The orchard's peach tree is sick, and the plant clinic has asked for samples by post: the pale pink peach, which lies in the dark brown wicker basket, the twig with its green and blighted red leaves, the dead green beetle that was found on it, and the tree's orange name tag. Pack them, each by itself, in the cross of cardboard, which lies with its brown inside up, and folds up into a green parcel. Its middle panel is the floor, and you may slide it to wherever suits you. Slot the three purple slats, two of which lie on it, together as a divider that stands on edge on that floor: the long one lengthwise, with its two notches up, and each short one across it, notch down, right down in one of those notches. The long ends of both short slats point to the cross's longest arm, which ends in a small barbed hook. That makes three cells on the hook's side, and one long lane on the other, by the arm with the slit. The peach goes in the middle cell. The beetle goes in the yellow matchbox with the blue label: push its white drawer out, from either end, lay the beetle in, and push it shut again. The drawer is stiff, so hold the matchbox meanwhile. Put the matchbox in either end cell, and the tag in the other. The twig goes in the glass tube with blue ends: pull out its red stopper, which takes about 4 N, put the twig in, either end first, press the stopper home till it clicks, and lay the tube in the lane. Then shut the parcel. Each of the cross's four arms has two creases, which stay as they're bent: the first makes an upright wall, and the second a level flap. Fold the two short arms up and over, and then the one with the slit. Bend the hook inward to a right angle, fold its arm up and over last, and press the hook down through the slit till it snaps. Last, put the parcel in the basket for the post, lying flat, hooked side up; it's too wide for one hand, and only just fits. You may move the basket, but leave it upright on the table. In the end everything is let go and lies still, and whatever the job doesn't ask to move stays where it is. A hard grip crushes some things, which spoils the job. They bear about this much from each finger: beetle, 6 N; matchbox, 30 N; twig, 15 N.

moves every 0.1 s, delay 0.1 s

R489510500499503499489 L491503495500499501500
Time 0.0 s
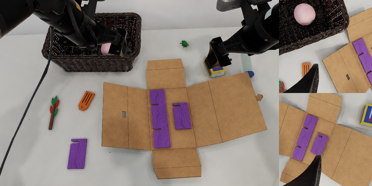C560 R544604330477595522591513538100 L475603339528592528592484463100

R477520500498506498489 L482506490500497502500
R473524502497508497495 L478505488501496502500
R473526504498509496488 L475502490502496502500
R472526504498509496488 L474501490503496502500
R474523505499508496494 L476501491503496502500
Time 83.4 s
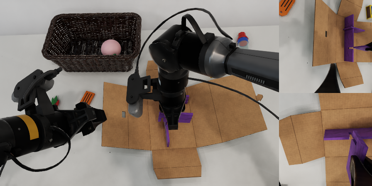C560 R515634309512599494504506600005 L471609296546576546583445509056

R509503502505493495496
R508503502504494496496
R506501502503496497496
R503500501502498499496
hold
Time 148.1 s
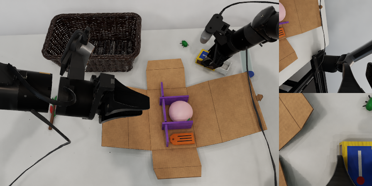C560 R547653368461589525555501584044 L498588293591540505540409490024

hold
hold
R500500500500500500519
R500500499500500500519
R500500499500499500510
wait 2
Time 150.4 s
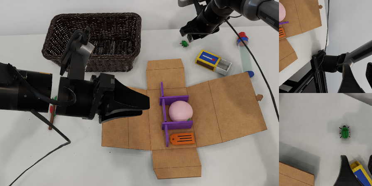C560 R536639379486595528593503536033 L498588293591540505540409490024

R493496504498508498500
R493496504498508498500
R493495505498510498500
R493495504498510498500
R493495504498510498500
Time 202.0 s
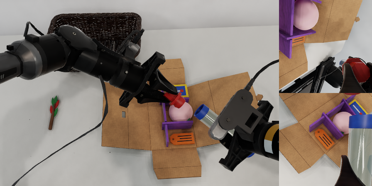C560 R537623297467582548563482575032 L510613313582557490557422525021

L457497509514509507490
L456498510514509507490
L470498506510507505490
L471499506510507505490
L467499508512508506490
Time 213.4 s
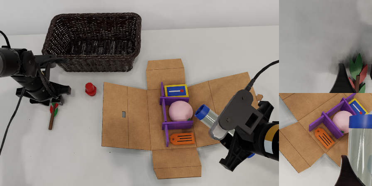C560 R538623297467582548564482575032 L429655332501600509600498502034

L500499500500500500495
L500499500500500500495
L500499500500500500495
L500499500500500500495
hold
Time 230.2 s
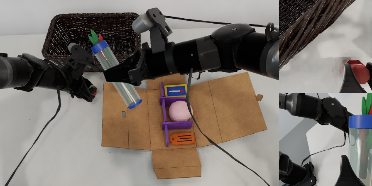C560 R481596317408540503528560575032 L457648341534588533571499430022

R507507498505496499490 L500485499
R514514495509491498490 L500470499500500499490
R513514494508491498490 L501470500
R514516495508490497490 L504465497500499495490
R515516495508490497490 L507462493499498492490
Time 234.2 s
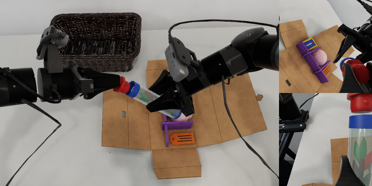C560 R499615309417552480492524597032 L483597312584544532555435448022

L501499501
hold
hold
hold
L501501501499502507490
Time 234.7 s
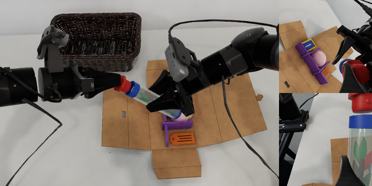C560 R499615309417552480492524597032 L484596312584543533554434448022

L501502502498503514490
L500501503498504519490
L499502504498504522490
L500503504499502515490
L501505503499500508490
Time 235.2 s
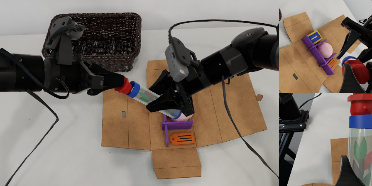C560 R499615309417552480492524597032 L485597312576560526563444446022

L503505502500499503490
L505504502
L503503502
R499498501 L501503501
R499498501 L500503501
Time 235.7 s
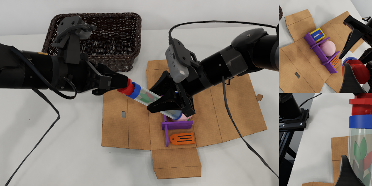C560 R500616309418553479492525596032 L486598313574563526565447445022

R499498501 L500503501
R499498500 L499503501
R499498500 L499502500
R499498500 L499502500
R499498500 L499502500
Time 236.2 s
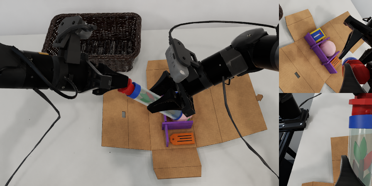C560 R500616309418553479492525596032 L486598313573563526565446446022

R499498500
R499498500
R499498500
R499498500
R499498500
R500498500 L501499500
R500498501 L503498501
L505496502
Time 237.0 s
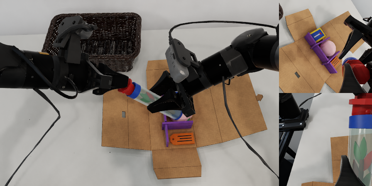C560 R500616309418553479492525597032 L487598313573563526565447446022

L505495502
R499498500 L504497501501499495490
L503498500501498491490
L502500499502498488490
L501500499502497486490
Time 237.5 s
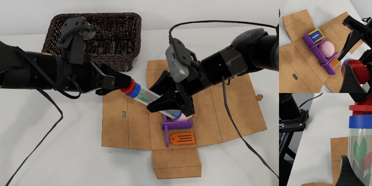C560 R500616309417553480492525597032 L488599313575561526563445446022

L501499499502498490490
L500497499501498494490
L500496500501499497490
L499496500
L499496500
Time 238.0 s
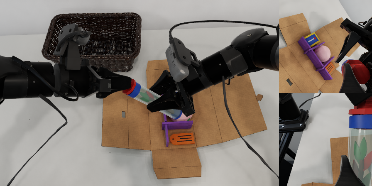C560 R500615309417553480492525597032 L488600313580554528559440447022

L500496500
L500496500
L500496500
L500497500
L500497500
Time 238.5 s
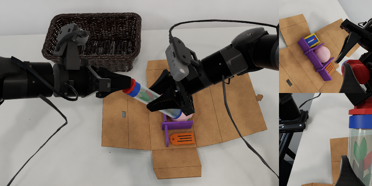C560 R500615309417552480492525597032 L488599313580553529559439447022

L500498500
L500498500
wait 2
L500500500501499497490
L500502499501498494490
L500504499501498492490
L501504499501498491490
L503505499501499494490
L505507499
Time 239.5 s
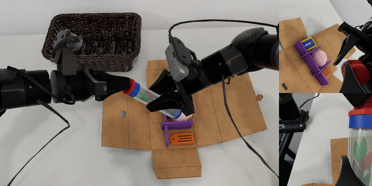C560 R499615309417552480492524597032 L488600313584545532555435448022

L507508499
L508510499
L507509499
L506508499
R498499498 L505507498497502501490
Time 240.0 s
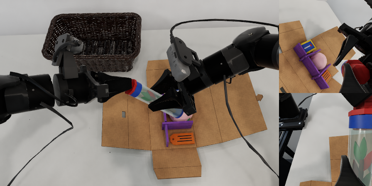C560 R501616310418554480492523597032 L489601313584542534554435447022

R498499498 L505507498497502501490
R498498498 L505506498497502501490
R498498498 L505506498
R497497498 L504505498
R497497498 L504504498
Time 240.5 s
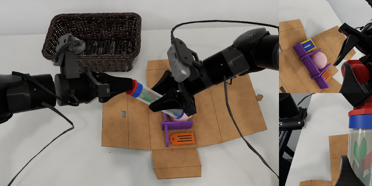C560 R501616310418554481493524597032 L489601313584543533554434448022

R497496498 L504503497
R497496498 L504503497
R497496498 L504503497
R497496498 L503503497
R497496498 L503503497
R497496498 L503503497
R497496498 L503503497
R497497498 L504503497
R497497498 L504503497
R497497498 L502502497499502500514
R497497498 L501501498499502500514
R499498500 L499499498500501500520
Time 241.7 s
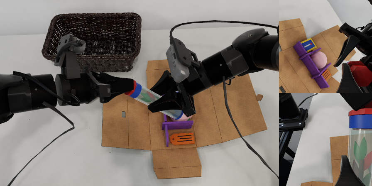C560 R500616309418553480492525597032 L489602313584543533555434448030

R502501503 L499498497500502500512
R502501504 L497495497500502500506
R502502505 L496493497
R503502506500507495490 L485483499
R504504507499512491490 L475474500501501501500
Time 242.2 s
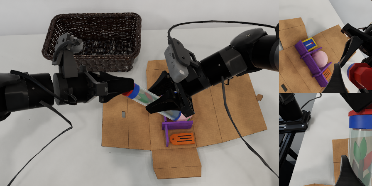C560 R499615308417552479491525596032 L488602313584544532554433449046

R504506507498513491490 L476474501
R506510506497516488490 L471488501499497508500
R508513506497518486490 L465502502497495515500
R508514507497521484490 L459511503496492520500
R509516508497522483490 L456514504496490522500
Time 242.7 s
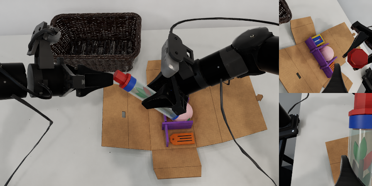C560 R498613310420560492512528595032 L477598314578553532562438452046

R510515507498516487490 L469509504498492515500
R510515507499516487490 L481502505500495508500
R510515507499517486490 L490496505502497503500
R511516510499521484490 L494494505503497501500
R511517511499522483490 L495494505503497501500
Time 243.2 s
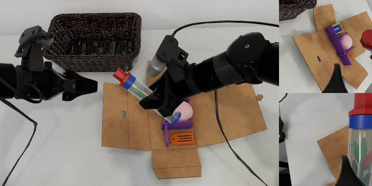C560 R498615311430571506537529588032 L469602313568566532573446458046

R511517513499522484490 L496494504503498501500
R510514515501523485490 L496495504502498501500
R509512517502523486490 L497496503
R508511518503522486490 L498498502
R507512518503522486490
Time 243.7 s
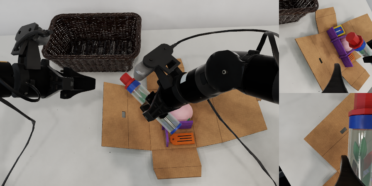C560 R500621311450585516566525571032 L468601314566566535574448458046

R505514518502521486490
R505518516501521486490
R506521514501520486490
R506522513501520486490
R505522513501519486490
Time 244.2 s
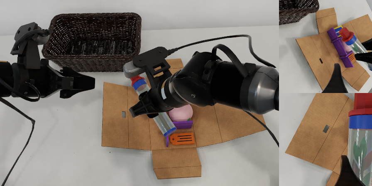C560 R501626313475593525587511548032 L467601314566566535574448458046

R505522513500519486490
R505523513500519486490
R505523513501518487490
R505521512501515488490
R505518512502512490490
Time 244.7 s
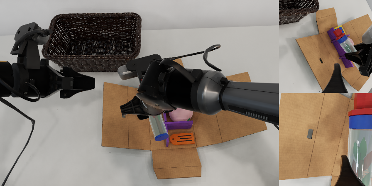C560 R502635315499597524598495522032 L467601314566566535574448458046

R505512511503507493490
R504510511503505494490
R504510511502505494490
R504512511502505493490
R505513511502506493490
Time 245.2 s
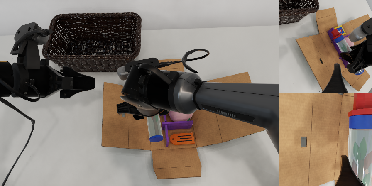C560 R502638316510597522599488509032 L467601314566566535574448458046

R505513511502506493490
R505510511503503494490
R505507510504501496490
R504505510504499497490
R504504511504498498490
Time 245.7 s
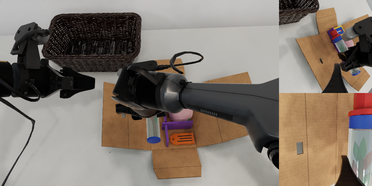C560 R503641316516597519599483502032 L467601314566566535574448458046

R504504511504498497490
R504504510504498497490
R503504508503498498490
R501502505
R500502503
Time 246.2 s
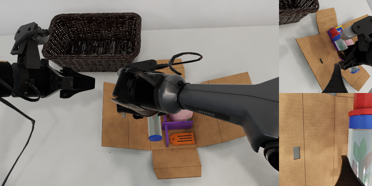C560 R504642318519596522598480503032 L467601314566566535574448458046

R500502501
hold
hold
hold
hold
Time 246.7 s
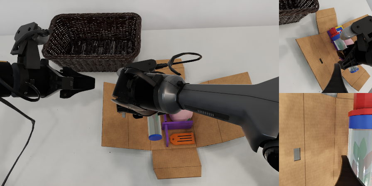C560 R504642318519596523598480503032 L467601314566566535574448458046

R500510500
R500518500
R500520500
R500518500
R500515500
R499513501
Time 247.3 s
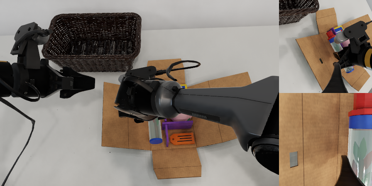C560 R504649318519596522598480504032 L467601314566566535574448458046

R499510500
R499508500
R500508500
R500508500
R500509500
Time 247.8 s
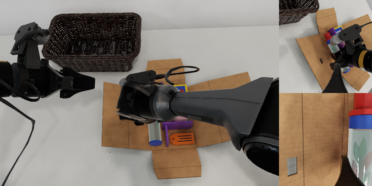C560 R504653318519596522598480504032 L467601314566566535574448458046

R500506500
R500503500
hold
hold
hold
R500500500500501500514 L504505504503507504500
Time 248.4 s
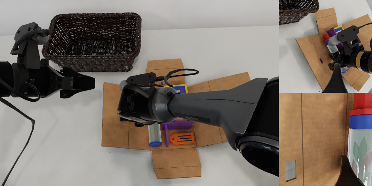C560 R504655318519596523598480503032 L467601314566566535574448458046

R500500500500501500509 L507510507506514507500
R500485500 L509515510508518510492
R499470499 L509518510508519511492
R499470500 L507514507505514508494
R502463497499501501500 L507514508506515509500
